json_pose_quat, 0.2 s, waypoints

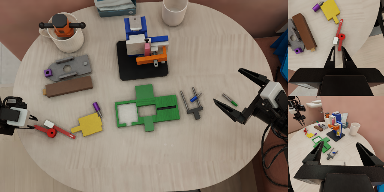R 365 -203 178, 66 72 -21, 73 -68 -2, 96. L 329 328 58, -10 -58 -81, -97 23 -4, 19. Camera 159 26 910, 26 -1 -97, -6 -100 0
{"right": {"position": [0.365, -0.203, 0.178], "rotation": [0.258, -0.717, -0.304, -0.572], "gripper": 0.096}, "left": {"position": [0.329, 0.328, 0.058], "rotation": [0.227, 0.587, -0.749, 0.206], "gripper": 0.019}}

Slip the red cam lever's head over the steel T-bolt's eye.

{"right": {"position": [0.361, -0.209, 0.174], "rotation": [0.261, -0.711, -0.310, -0.574], "gripper": 0.097}, "left": {"position": [0.330, 0.339, 0.046], "rotation": [0.273, 0.540, -0.773, 0.192]}}
